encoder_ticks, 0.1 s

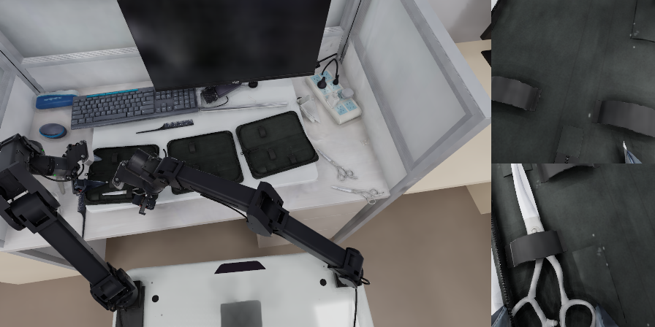R joints 62 152 145 -50 -5 -10, 285 262 74, 16 52 -84, 96 -29 0, 56. L joints 34 125 96 -76 42 115, 367 414 73, 18 -65 -73, -96 -27 0, 88. Camera -82 -22 917, 46 -3 -89, -9 -100 -1
2758,3773,3697,1478,1993,1929,56,2430,3471,3142,1189,2521,3355,88

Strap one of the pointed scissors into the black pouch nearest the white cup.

2762,3771,3687,1505,1993,1933,53,2424,3482,3134,1211,2493,3350,88
